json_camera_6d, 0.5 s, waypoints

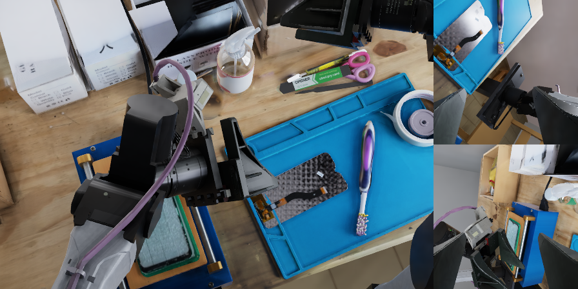R 106 -156 748, -92 -20 34, 34 1 94, 84. L 44 51 795, 74 -15 65, 63 -15 -76, 76. Camera 952, 0 -30 -96
{"right": {"position": [0.106, -0.156, 0.748], "rotation": [0.193, -0.979, -0.063, 0.342, 0.007, 0.940], "gripper": 0.084}, "left": {"position": [0.044, 0.051, 0.795], "rotation": [-0.217, -0.976, 0.017, 0.633, -0.154, -0.759], "gripper": 0.076}}

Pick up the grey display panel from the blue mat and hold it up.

{"right": {"position": [0.111, -0.166, 0.748], "rotation": [0.215, -0.976, -0.038, 0.327, 0.036, 0.944], "gripper": 0.084}, "left": {"position": [0.069, 0.055, 0.833], "rotation": [0.203, -0.973, -0.111, 0.750, 0.227, -0.621], "gripper": 0.082}}
